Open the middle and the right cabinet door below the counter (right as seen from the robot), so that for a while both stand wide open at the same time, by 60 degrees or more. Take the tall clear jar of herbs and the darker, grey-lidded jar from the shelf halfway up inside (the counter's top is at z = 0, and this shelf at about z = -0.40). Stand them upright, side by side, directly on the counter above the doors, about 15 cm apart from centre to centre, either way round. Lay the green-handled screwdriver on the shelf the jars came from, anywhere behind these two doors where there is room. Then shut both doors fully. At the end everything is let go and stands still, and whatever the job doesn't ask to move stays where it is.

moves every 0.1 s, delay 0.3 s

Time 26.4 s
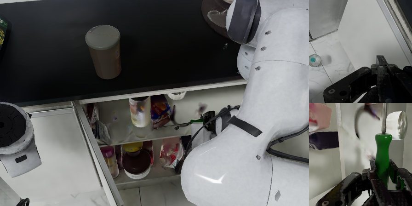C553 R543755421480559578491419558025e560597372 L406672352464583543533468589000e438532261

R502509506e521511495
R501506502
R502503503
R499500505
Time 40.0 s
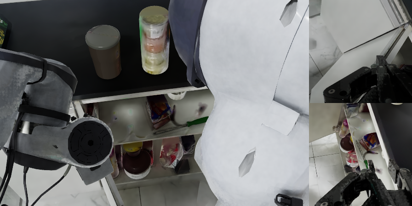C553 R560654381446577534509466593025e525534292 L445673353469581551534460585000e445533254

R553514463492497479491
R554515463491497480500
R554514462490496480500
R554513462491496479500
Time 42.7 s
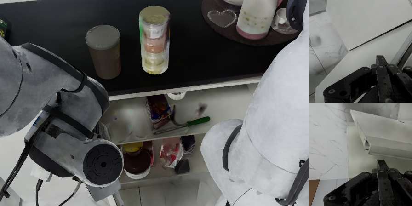C553 R616688334506599516482486597000e550534303 L448687349468582548533462586000e443534274

R481502512508497507500 L514503501503499497500
R471502521509497508500 L521504503502500496500
R461503529509497510500 L527504505502501495500
R453505541509496509500 L538507509503501494500
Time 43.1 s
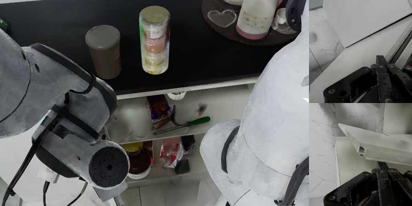C553 R611688336493596526481473595000e549533301 L452688349469581550530458586000e443534275

R453506547508496507500 L544508512503501494500
R458507553507497505500 L549509519503501493500
R464507557507498504500 L549508524503500493500
R467507553508499503500 L540508532504500493500
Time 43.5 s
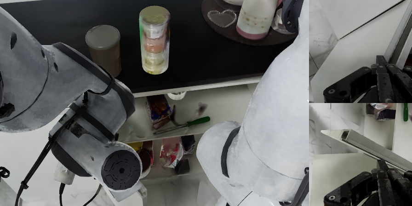C553 R595689350479591537481459589000e549533303 L463689351475581553528453584000e445535280

R464508544508499504500 L534509537504500493500
R462507540508498504500 L526509543505498496500
R464506542509498503500 L522509547506496498500
R468507544509499503500 L518508546507495500500
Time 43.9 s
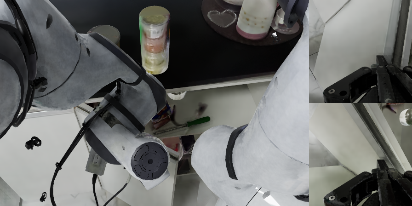C553 R578692371472585545481449584000e552535312 L481692362483580557523447581000e446540293

R471508545509500503500 L515508545507495500500
R481506540508500502500 L508507538506495500500
R485505535507500502500 L506507532505496499500
R492503524506500501500 L504505521504498499500
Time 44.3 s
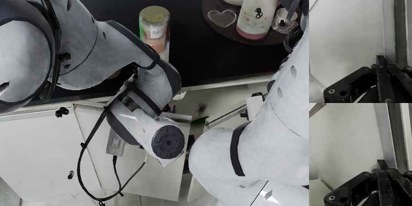C553 R563694389466577554482438576000e555539321 L488694381481575563517439578000e447547307

R495502517506501500500 L503503515503498499500
R497502510503501500500 L502502509
R498501508 L502502509
R498500508 L502503508
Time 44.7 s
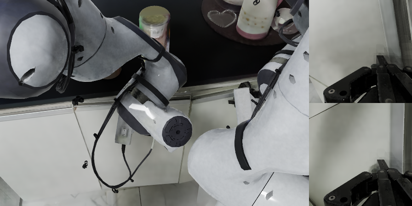C553 R558696402463570561484430570000e559543329 L489696392477571567513434574000e448553314

R499501507 L502503508
R498501507 L502502508
R499501508 L501502508
R499500507 L501502507
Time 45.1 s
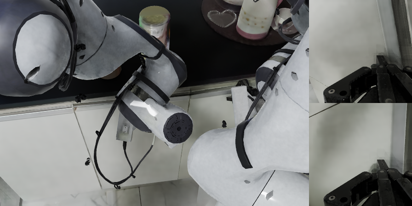C553 R557696405464569563484429569000e560544331 L489697395477570567512434574000e448554316

R499499508 L501501508
R498498508 L501500508
R498498508 L500500508
R498497508 L500500508
